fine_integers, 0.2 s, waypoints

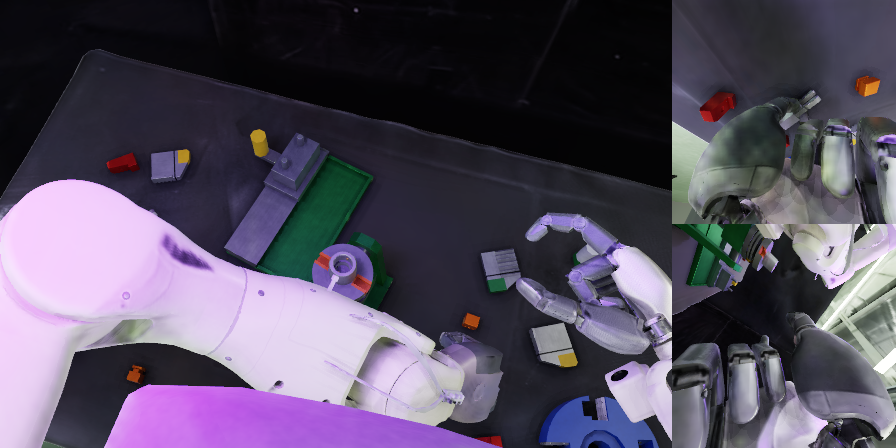R 422 -146 245, 6 97 -23, -99 9 13, 46, tips -49 -65 202, -45 -120 202, -21 -75 99, -2 -79 92, 15 -87 82. L 318 -124 12, 25 8 -96, 33 -95 1, 6, tips -39 90 191, -40 103 192, -20 75 102, 0 77 96, 19 83 84. Camera 187 3 796, 38 9 -92, 24 -97 0
42167,-14617,24504,-12454,15103,11368,4621,-4877,-6548,20153,-4537,-11969,20178,-2099,-7529,9892,-216,-7883,9250,1475,-8701,8159,31848,-12390,1240,-30349,-5111,-4082,577,-3948,8954,19122,-3970,10263,19219,-1971,7473,10200,38,7660,9556,1873,8310,8443

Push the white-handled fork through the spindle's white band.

42219,-14501,25394,-13090,14991,10666,4817,-4875,-6570,20151,-4484,-11853,20153,-2098,-7528,9893,-215,-7882,9250,1471,-8706,8155,32226,-12201,3568,-30379,-5003,-4093,0,-3950,8950,19124,-3970,10265,19220,-1975,7479,10193,32,7669,9546,1873,8310,8443
